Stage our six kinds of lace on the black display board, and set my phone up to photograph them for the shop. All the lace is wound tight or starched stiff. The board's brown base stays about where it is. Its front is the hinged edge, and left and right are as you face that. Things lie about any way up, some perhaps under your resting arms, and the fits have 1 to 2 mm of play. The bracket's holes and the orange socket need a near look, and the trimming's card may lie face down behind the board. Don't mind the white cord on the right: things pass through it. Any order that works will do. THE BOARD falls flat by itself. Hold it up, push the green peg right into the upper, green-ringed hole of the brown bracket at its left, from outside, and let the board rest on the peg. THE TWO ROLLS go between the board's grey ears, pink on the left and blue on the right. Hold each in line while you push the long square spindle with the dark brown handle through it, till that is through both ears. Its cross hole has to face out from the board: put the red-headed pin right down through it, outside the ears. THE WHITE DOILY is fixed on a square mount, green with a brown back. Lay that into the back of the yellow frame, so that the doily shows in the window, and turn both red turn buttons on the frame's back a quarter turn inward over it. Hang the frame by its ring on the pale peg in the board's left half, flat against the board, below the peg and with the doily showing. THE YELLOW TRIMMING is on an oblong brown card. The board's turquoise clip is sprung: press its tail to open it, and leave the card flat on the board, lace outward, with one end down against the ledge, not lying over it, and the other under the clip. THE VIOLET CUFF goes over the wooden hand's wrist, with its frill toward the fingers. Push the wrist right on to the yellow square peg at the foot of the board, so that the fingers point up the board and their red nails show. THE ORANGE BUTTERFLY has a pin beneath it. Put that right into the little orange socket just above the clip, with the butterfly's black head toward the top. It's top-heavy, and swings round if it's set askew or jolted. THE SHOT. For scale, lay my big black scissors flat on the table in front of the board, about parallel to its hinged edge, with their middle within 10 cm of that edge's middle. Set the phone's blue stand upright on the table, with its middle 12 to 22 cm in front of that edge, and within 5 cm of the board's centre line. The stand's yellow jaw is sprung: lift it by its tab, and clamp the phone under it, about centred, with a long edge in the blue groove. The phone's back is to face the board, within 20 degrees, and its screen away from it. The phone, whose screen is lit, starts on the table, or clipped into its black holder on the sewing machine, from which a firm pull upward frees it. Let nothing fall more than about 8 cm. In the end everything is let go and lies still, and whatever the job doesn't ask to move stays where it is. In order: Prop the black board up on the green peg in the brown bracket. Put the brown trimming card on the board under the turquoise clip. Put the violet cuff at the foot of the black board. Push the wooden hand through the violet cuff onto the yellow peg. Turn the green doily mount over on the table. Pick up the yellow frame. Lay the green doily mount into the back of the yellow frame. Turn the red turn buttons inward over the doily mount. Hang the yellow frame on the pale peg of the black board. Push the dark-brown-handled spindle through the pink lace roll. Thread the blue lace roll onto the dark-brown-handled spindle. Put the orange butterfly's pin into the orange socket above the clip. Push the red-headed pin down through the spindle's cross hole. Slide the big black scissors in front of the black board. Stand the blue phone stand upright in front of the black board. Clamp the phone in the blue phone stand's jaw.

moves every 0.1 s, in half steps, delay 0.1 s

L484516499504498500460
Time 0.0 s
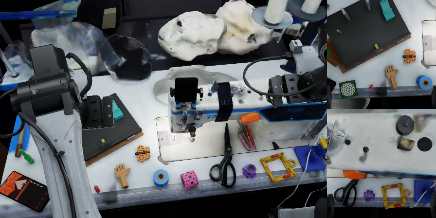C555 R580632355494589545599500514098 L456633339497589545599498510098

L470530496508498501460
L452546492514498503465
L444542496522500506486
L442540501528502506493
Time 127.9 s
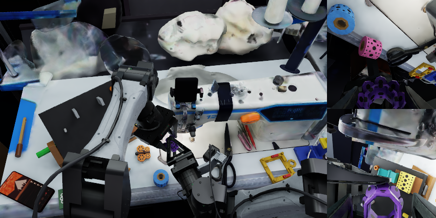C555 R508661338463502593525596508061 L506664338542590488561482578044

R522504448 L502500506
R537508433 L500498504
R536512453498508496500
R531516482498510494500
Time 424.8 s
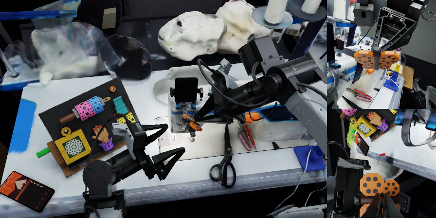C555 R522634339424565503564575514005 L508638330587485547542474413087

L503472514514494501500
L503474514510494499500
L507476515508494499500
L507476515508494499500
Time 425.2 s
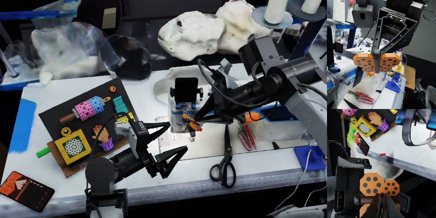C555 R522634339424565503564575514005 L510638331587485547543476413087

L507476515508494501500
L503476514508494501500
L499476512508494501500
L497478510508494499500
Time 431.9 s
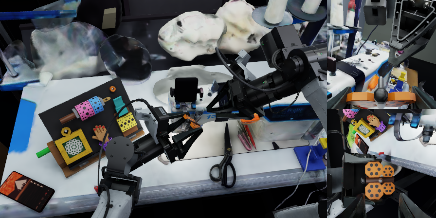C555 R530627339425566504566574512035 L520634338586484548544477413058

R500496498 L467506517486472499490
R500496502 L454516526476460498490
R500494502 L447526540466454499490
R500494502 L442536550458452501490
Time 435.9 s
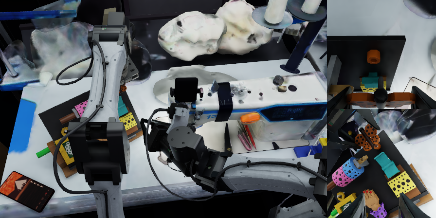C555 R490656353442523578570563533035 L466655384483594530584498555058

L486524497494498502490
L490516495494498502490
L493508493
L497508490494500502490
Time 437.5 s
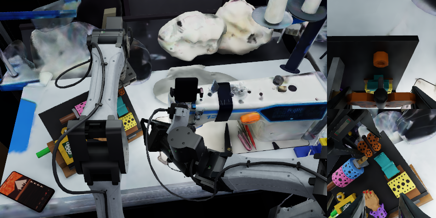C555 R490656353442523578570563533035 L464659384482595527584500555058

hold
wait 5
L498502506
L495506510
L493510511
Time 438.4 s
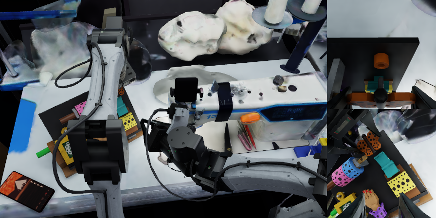C555 R490656352442524578571563533035 L463659384482595527583500556058

L493510511
L497506510
L499500510
L501498508
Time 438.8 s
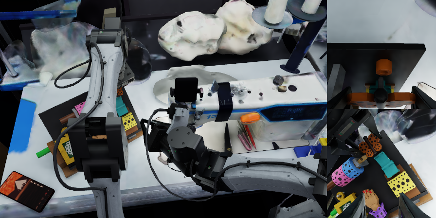C555 R490656352442524578571563533035 L462661385482595525583501556058

L501498508
L502498506
L502498506
L502498506
L502498504
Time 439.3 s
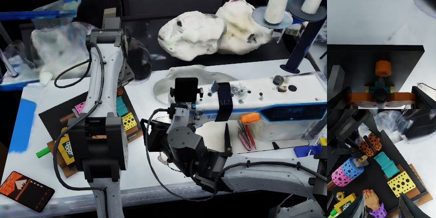C555 R490656352442524578571563533035 L462661385482595526583501556058

hold
hold
hold
hold
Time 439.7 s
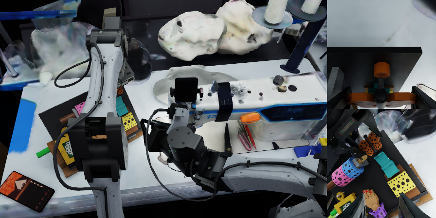C555 R490656352442524578571563533035 L462660386482595527583500556058

L502500500
L504500500500502500490
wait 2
L502502502
L502504504
L500506504
L500506506
L498508506
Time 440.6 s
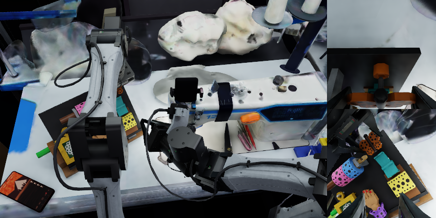C555 R490656352442524578571563533035 L462660386482594527584500555058

L498510506
L496508506
L495508508
L493508507
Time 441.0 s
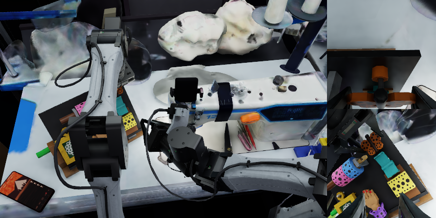C555 R490656352442524578571563533035 L462661387482595527584501555058

L493510509
L493510509
L493508509
L493508509
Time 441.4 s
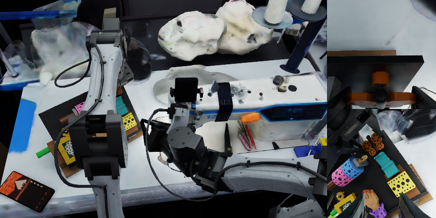C555 R490656352442524578571563533035 L461662388482595527584501555058

L493508509
L495506508
L498504506
L498502504
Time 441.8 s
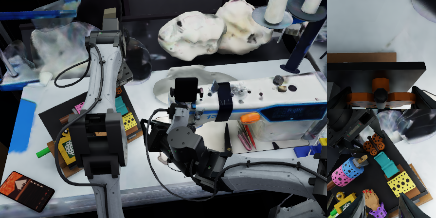C555 R490656352442524578571563533036 L461664389482595527584501555058

hold
hold
L498502502
L498504502
L498504502
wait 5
L500502500500500500520
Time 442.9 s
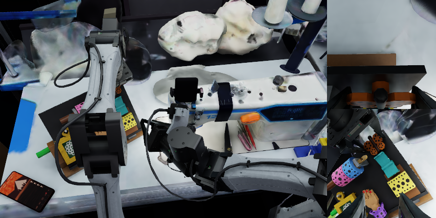C555 R490656352442524578571563533036 L460664389482595527584500555058

L500502500500500500520
L500502500500500500515
L500502496
L502502496
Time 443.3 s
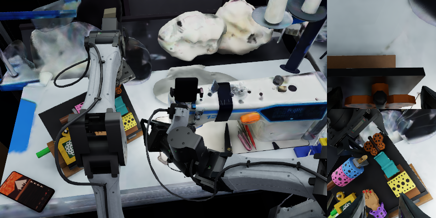C555 R490656352442524578571563533036 L460664390482594528584500555077

L500504496
L502500494
L503496492
L505490490
L505482488
L507476487
L507470489
L507474491
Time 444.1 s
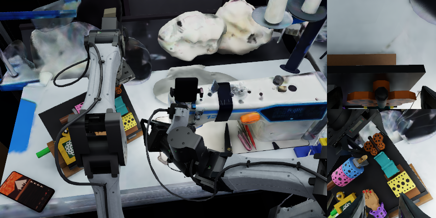C555 R490656352442524578571563533036 L460663389482594528584500555077

L507482491
L507492491
L507494491
L507492493
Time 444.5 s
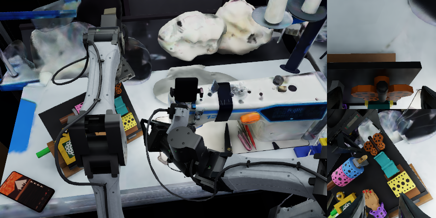C555 R490656352442524578571563533036 L460661389482594528584500555077

L504492494
L504492498
L502494500
hold
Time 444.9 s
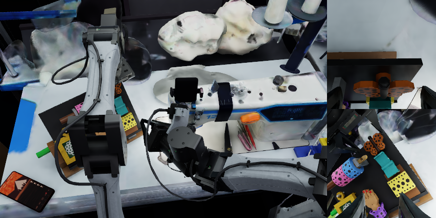C555 R490656352442524578571563533036 L460660388482595527584500555077

hold
hold
R511490491498492504500 L502494498
R520482479498486506500 L504488498
R539462465495474514500 L504480494
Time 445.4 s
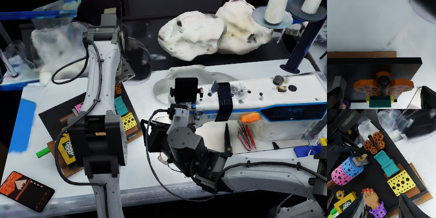C555 R491657351441524577570562534036 L460660388482595527584500555077

R550440456496466520500 L505476492
R539446465497470518500 L503486492
R537456459495464518500 L490478471492506497500
R540470455491458515500 L480470450488512495500
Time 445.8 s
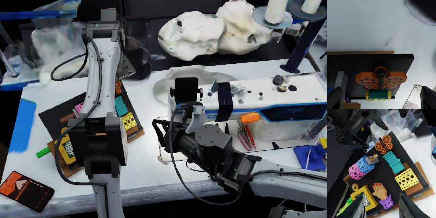C555 R499649347431519570560568541036 L461655387482594528584499555077

R544480453489456513500 L467472431487520493500
R539472459491460515500 L454478416485524489500
R525476458493460515500 L449476404487528487500
R513492463491468509500 L468476427493524489500
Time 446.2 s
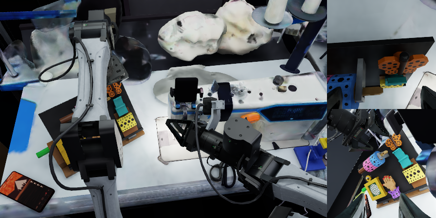C555 R507645344420515558549573547036 L456654379487597522587500549077

R515492465493470509500 L478484428497528490500
R520486470493470511500 L482494426499532488500
R530482470495470514500 L477500414499534484500
R522480474495476512500 L475490440505526488500
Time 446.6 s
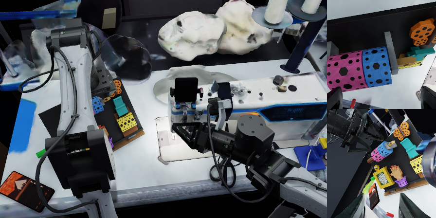C555 R511645342413514548540577550036 L451653367495598517592497540077

R519482467497474512500 L480492444511528489500
R521484468495472510500 L489502439513532487500
R530484470495472512500 L488510423513536483500
R524482474497476510500 L486500443515528487500
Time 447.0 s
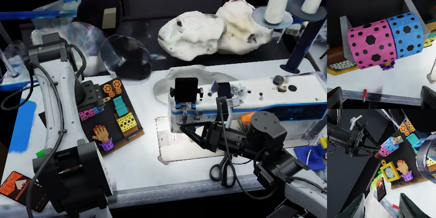C555 R515643340409511540532580552036 L446654355504598517595491531077

R523486468497474512500 L492502447523530490460
R525486468499472512500 L500512444525534490460
R533484468499470514500 L502522428527536486473
R524480474501476512500 L498508452527528492494
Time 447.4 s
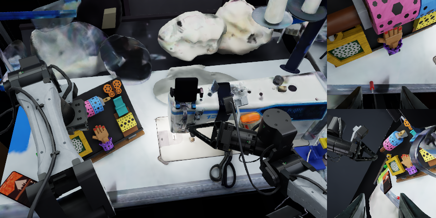C555 R520644339406508532524583551036 L444657343512597521597484520037

R512480471503474510500 L503512458531530494500
R504482472501472510500 L509520457535532495500
R508486477499474512500 L511530441537532495500
R505486484501482510500 L509532439542530499500
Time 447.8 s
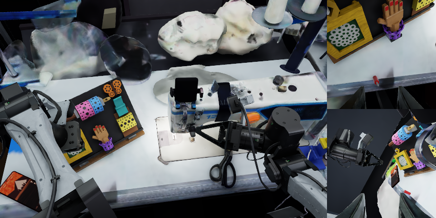C555 R523642337403504522515584552036 L443661333519594529597478509033

R499482484506486506500 L514534445548532504500
R495478488508490505500 L516534455546532506500
R495478492508494503500 L517538459547530510500
R493478493508496503500 L517542463551530514500
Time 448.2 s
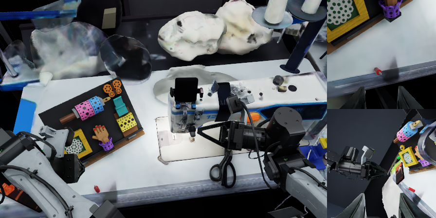C555 R523642336402501518510585552036 L444668320522589541597477497033

R492476495510496503500 L516538469547526514500
R492474497510498503500 L518538475547526518500
R492474501510500503500 L517536485546524522500
R494472502512500503500 L519538485542520521500
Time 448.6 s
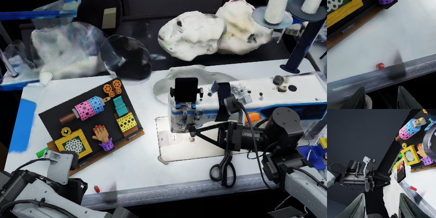C555 R522642335401501515509585553036 L445677313521582554598484487033

R496472504512502503500 L514520497535518517500
R500472506510502503500 L509516509531514516500
R500472504510502503500 L509518515527512514500
R500472504510502503500 L513524513523508510500
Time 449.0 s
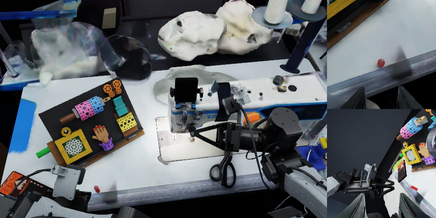C555 R521642335401501515509584553036 L447682310519577561598493479033

R500472504510502503500 L509518513521506510500
R500476504510502503500 L505512512521504508500
R500484502506500502500 L503506512518502505500
R500492500 L505504514514502503500
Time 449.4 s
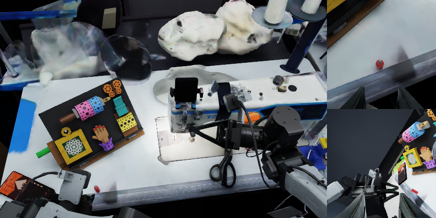C555 R521640335401499515508583556036 L448686311518574564597497477033

L507504517512502503500
L511508517510500501500
L513508515510500501500
L511508515508500499500
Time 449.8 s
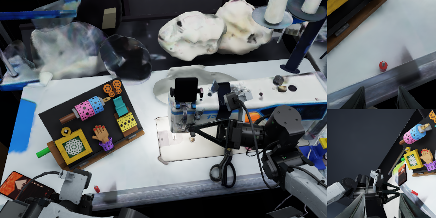C555 R521639335401499515508582557036 L447687312516574565597500476033

L509506511508500499500
L509504509508500499500
L509504507506498496500
L512502505506500496500
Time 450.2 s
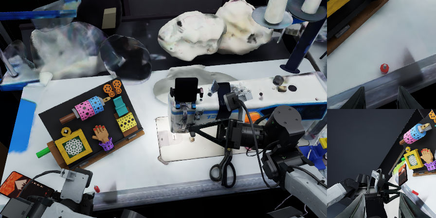C555 R521639335401499515508582557036 L447688313515574566597502476033

L512502505506500496500
L512502505506500496500
L510500505506500496500
L508496505506500498500
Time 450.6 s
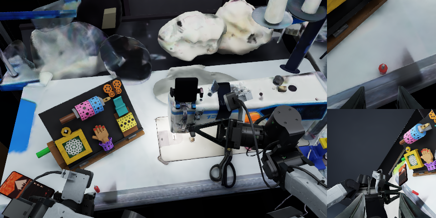C555 R521639335401499515508582556036 L448689313515573566597501477033

L504496504
L502496504
L502498502
hold
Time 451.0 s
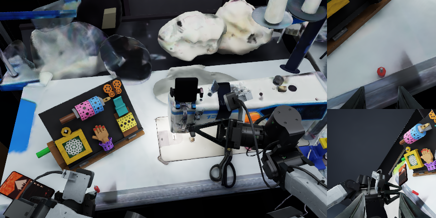C555 R521639335401499515508582556036 L449688313515572568597501477033

hold
hold
L502508506
L503514512
L505520518502500500500
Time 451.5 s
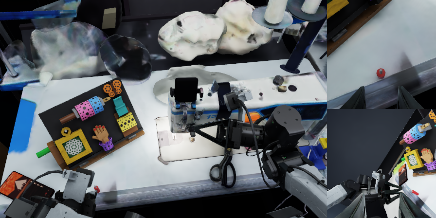C555 R521639336401499515508582556036 L449689314516572568597501476033

L500520522
L494518522
L490514521
L489512517
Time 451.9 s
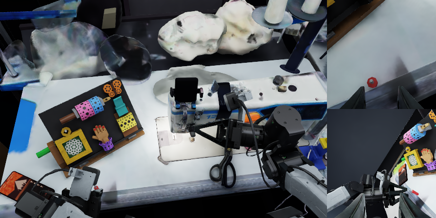C555 R521639336401499515508582556036 L452692317519571568597499475033

L489514515
L491514513500496502500
L489516513
L489514511
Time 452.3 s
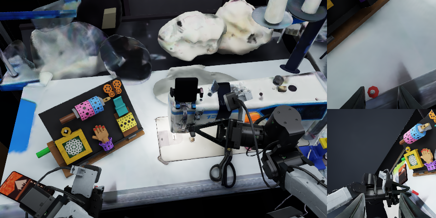C555 R521639336401499515508582556036 L452694319519570569597499475033

L489508507
L488504503500498506500
L488504501498498506500
L490504499
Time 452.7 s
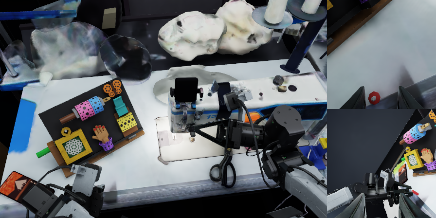C555 R521639336401499515508582556036 L452695320519569569597499475033

L490506497
L492506497
L492506497
L494504498
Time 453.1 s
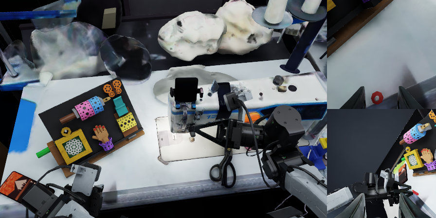C555 R521639336401499515508582556036 L451695321518570569597500476033

hold
hold
hold
hold
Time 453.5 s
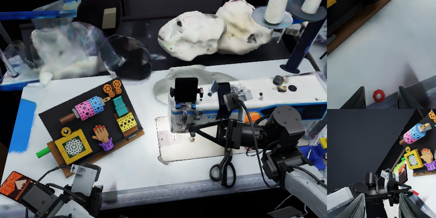C555 R521639336401499515508582556036 L451695320517571568597500476033

L500498500502500500468
L500498500502500500468
L502498500502500500488
hold
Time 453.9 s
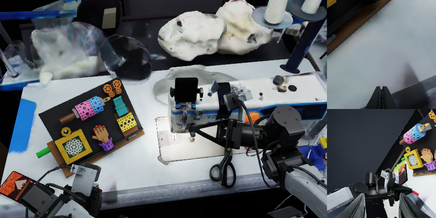C555 R521639336401499515508582556036 L451695320517571568597500476003

hold
hold
hold
hold
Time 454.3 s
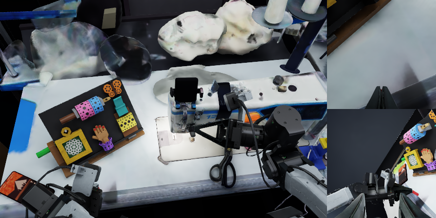C555 R521639336401499515508582556036 L451695320517571569597500476003

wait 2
L500488502
L500478502
L500464502
L498452502
L504430506498500494498
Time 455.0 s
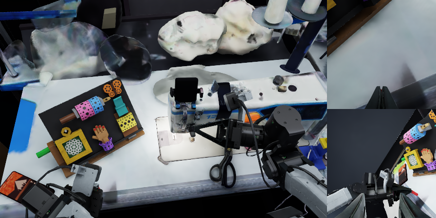C555 R521639336401499515508582556036 L451693320516571569597501476003

L514416505493498489498
L537412511484494475498
L559418513477490464498
L571438510468484453498
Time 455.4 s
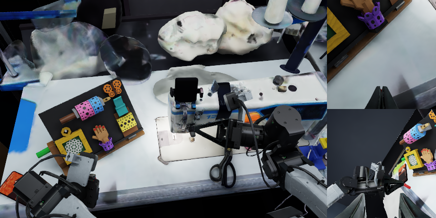C555 R521639336401499515508582556036 L453680323519570569597499475003

L570450506462478451498
L564456505458474451498
L559456509458474452498
L557454511458472452498
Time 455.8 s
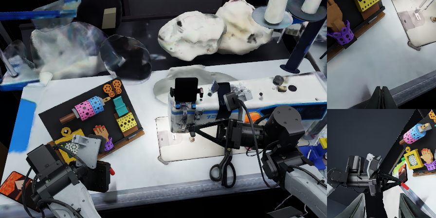C555 R521639336401499515508582556036 L465670326533573560595475479003

L557454511457474454498
L557452513459474457498
L559450513461474457498
L559448515461476457498
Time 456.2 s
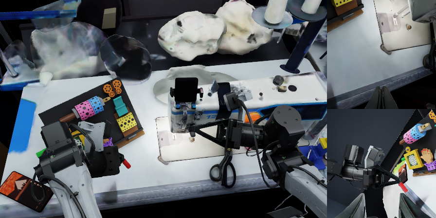C555 R521639336401499515508582556036 L474664329545575549587452492003

L561446517461476455498
L563444519464478453498
L567442517464478453498
L567440517464478453498
